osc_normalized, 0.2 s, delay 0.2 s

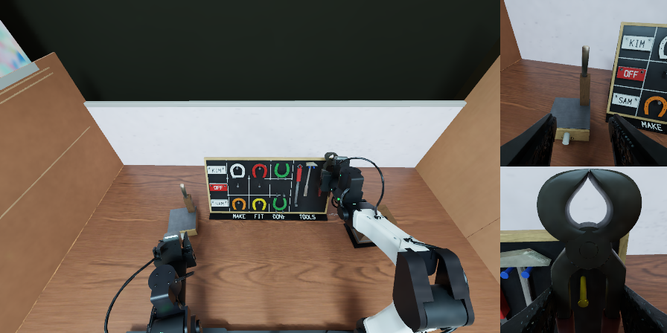R 505 -223 251, 95 -1 -32, -1 -100 -1, 48. L 237 306 240, 96 23 -15, 24 -97 -1, 41. Camera -44 65 849, 69 3 -72, 2 -100 -2

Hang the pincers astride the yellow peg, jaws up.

[-0.010, 0.000, 0.000, 0.002, -0.033, -0.004, 0.90, 0.000, 0.000, 0.000, 0.000, 0.000, 0.000, 0.11]
